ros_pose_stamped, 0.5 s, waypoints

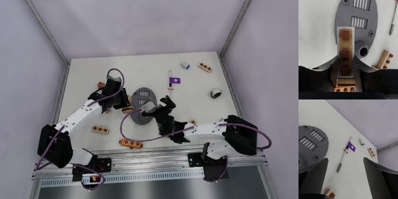R 270 -72 185, 98 15 -11, 19 -74 64, 84. L 295 113 128, 53 -31 -79, -2 -94 35, 31. Camera -179 4 974, 50 -2 -86, -6 -100 -1
right_pose: {position: {x: 0.2695, y: -0.0717, z: 0.1848}, orientation: {x: 0.678, y: 0.309, z: 0.642, w: 0.179}}
right_gripper: {position: 0.0837}
left_pose: {position: {x: 0.2950, y: 0.1132, z: 0.1277}, orientation: {x: 0.946, y: 0.039, z: 0.271, w: 0.176}}
left_gripper: {position: 0.0312}

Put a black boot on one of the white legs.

right_pose: {position: {x: 0.2745, y: -0.1621, z: 0.1348}, orientation: {x: 0.704, y: 0.418, z: 0.495, w: 0.291}}
left_pose: {position: {x: 0.2734, y: 0.1745, z: 0.0927}, orientation: {x: 0.929, y: -0.031, z: 0.360, w: 0.085}}
left_gripper: {position: 0.0000}
